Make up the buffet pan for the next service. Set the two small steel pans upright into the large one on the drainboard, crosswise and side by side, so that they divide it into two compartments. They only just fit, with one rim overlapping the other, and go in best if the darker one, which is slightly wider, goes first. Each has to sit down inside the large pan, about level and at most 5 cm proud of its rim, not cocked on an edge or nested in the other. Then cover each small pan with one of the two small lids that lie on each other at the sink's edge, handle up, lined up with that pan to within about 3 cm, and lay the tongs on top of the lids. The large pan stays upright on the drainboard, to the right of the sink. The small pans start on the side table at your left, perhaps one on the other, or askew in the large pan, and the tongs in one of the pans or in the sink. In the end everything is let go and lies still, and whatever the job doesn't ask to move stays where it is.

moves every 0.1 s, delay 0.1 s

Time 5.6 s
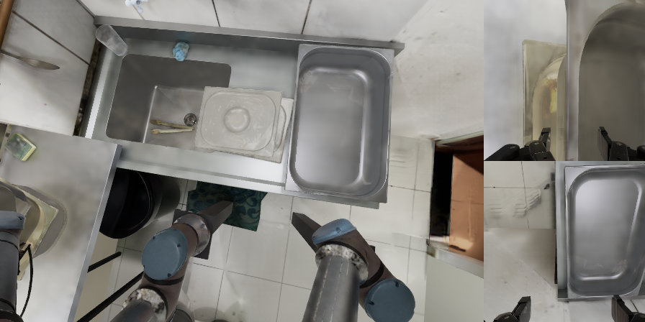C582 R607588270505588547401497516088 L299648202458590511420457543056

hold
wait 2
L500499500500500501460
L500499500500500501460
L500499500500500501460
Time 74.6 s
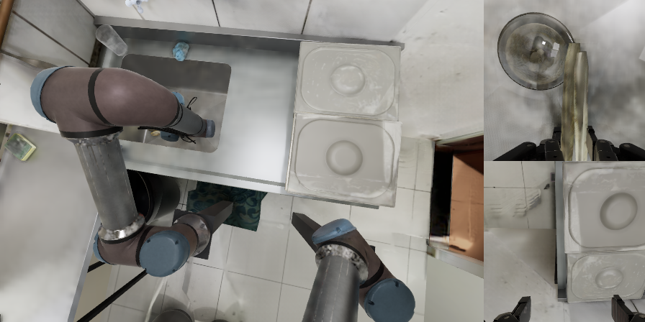C582 R607588270505588547401497516087 L383755327458590491515498401031

L501496498499500500469
L501497499500500500470
L501497499
L501498500
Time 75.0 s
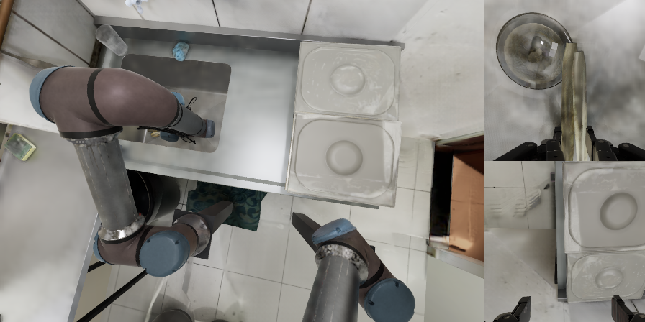C582 R607588270505588547401497516087 L383754326458590491515497401029

hold
hold
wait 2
L501495500
L501492500
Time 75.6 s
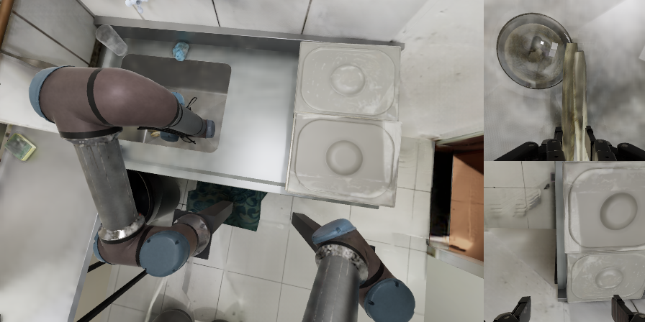C582 R607588270505588547401497516087 L383754326458590491515498401028

L502481500
L502471500500500499474
L503462501500500499477
L503457501500500499482
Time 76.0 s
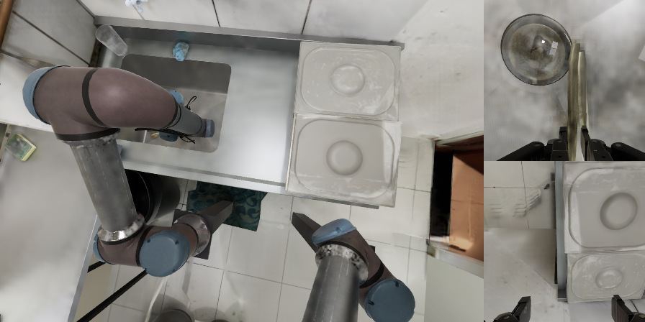C582 R607588270505588547401497516087 L383751326458590491515498401014

L503461501500500500489
L502467501500499500491
L502478501500499500491
L501486501500499500491
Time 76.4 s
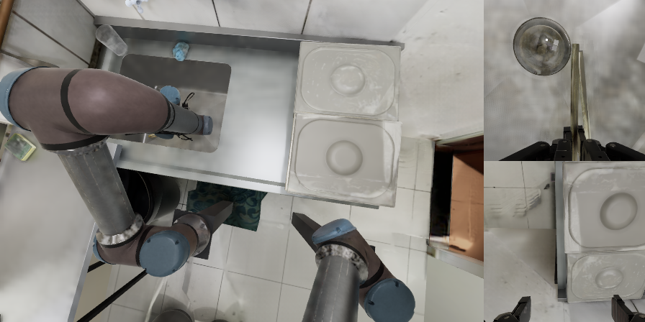C582 R607588270505588547401497516087 L384742326458591491515497401009

L501492500
L501495500
L501497500
L501497500
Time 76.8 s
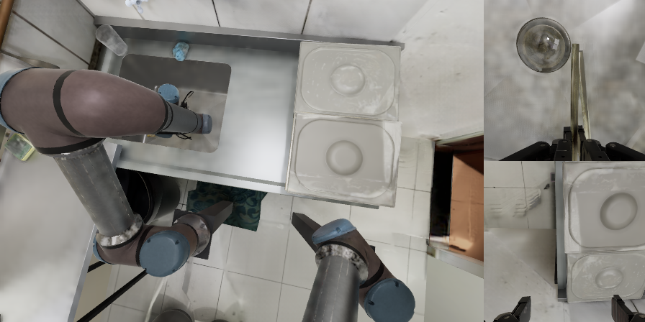C582 R607588270505588547401497516087 L384739326458590491516497401009

L501498501
hold
hold
hold
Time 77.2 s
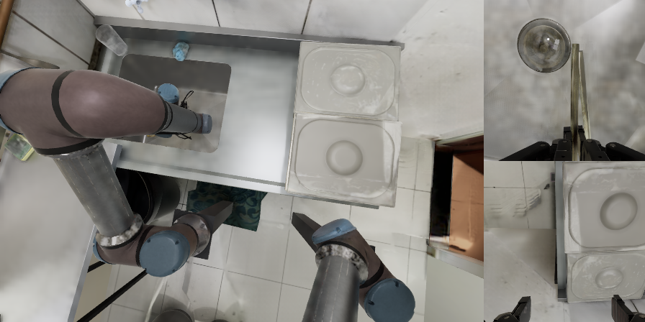C582 R607588270505588547401497516087 L384739327459591491516497401009

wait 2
L500493500
L501486500
L503466501
L504448501
L506429502
L508414502
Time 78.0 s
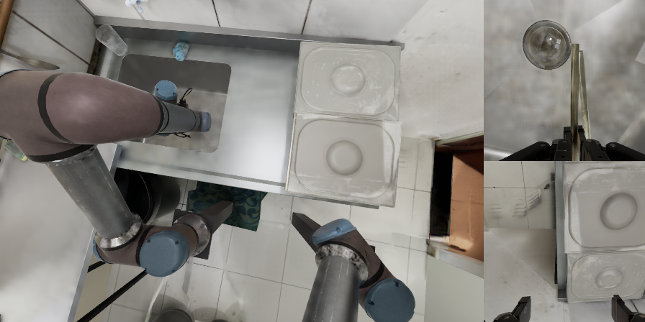C582 R607588270505588547401497516087 L385732327459591491516497401009

L508405502
L509400501
L512399501
L515400500499499500491
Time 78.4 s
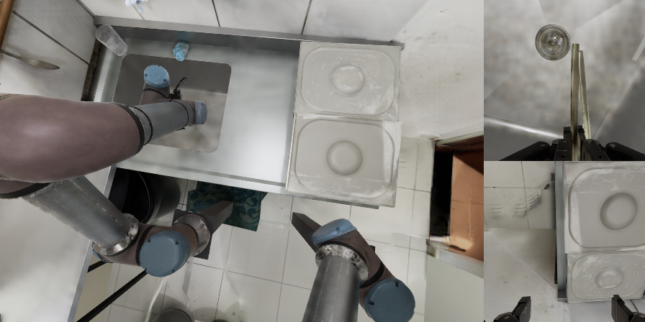C582 R607588270505588547401497516087 L387710328459591491516497401009

L525404499499496499491
L534409498498493498491
L548416495498489497491
L559422494497485496491
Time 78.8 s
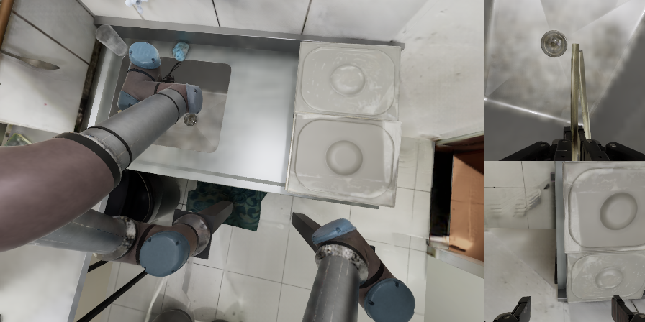C582 R607588270505588547401497516087 L392687328459591489519496402009

L572430491496482496491
L582435489495479495491
L590440488495476495491
L595443487494475494491
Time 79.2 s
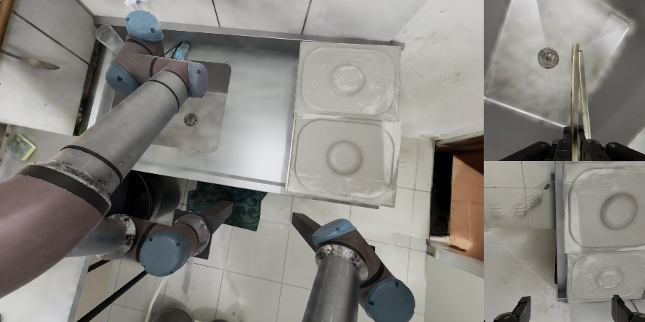C582 R607588270505588547401497516087 L408670327465592481532493405009

L598446486494474494491
L600449486494474494491
L601453485494474494491
L602457485494475494491
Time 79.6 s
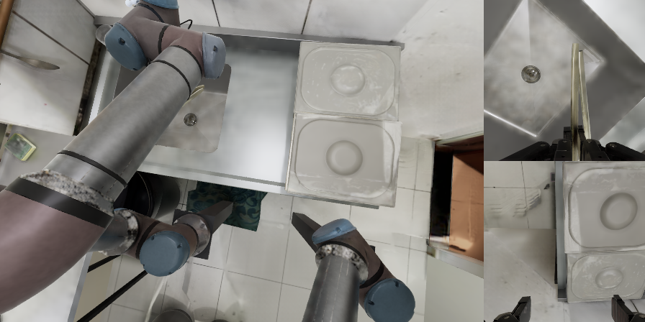C582 R607588270505588547401497516087 L432657324475592470550486415009

L603462485495475494491
L604467485494475495491
L605472485494476495491
L606476484494476495491
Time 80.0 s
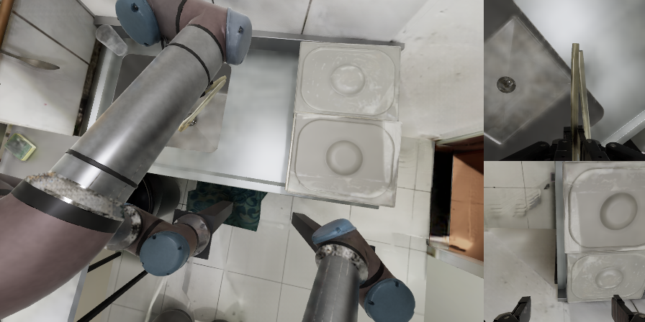C582 R607588270505588547401497516087 L456647321487592463566480428009

L607480484494476495491
L608484484494476495491
L609486484494477494491
L609488484495477494491
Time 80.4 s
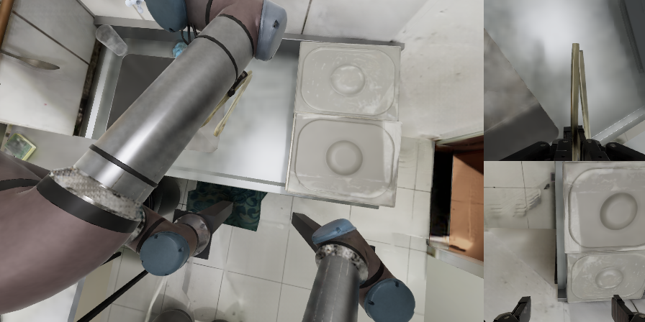C582 R607588270505588547401497516087 L482642317499590457578474443009

L610489484495477494491
L610489483495477495491
L610490483494477495491
L609490483494477495491
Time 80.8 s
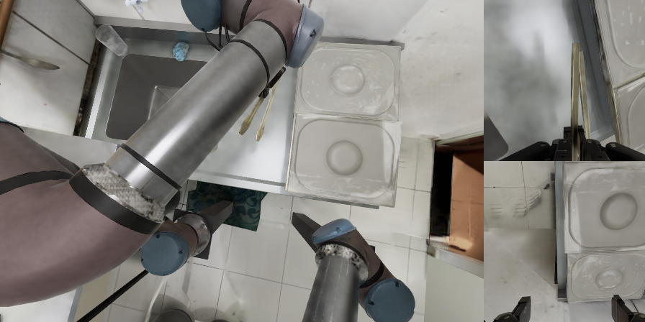C582 R607588270505588547401497516087 L508639314512588455586468460009

L604490484494478495491
L600491485495479495491
L581493488496483496491
L564495491497486497491
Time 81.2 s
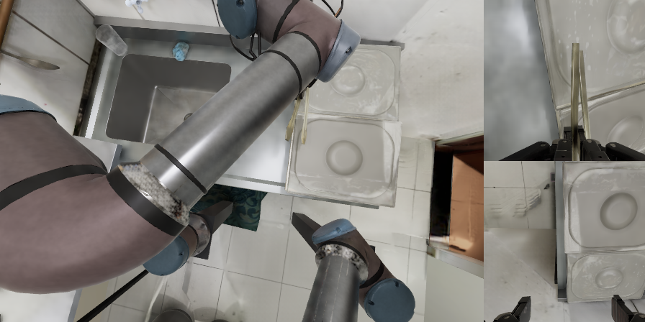C582 R607588270505588547401497516087 L533636310524586454590463478009

L542497494498491498491
L526499496499495499491
L514500498499497499491
L507501499
